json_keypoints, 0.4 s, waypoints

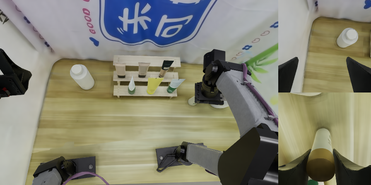R 227 -334 76, -10 -38 -92, -97 25 0, 38. L 275 271 315, 83 -1 -55, -1 -100 1, 87. Camera 85 -20 663, 31 -9 -95, -11 -99 6
{"right": {"points": [238.1, -288.3, 186.1, 254.6, -341.3, 75.9, 198.7, -326.8, 75.7]}, "left": {"points": [175.1, 272.9, 381.7, 274.8, 218.0, 316.0, 275.4, 324.9, 314.6]}}

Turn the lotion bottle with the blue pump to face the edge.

{"right": {"points": [238.0, -289.0, 186.6, 246.7, -341.4, 77.0, 205.7, -330.4, 76.7]}, "left": {"points": [175.1, 272.9, 381.8, 274.8, 217.9, 316.2, 275.5, 324.9, 314.9]}}
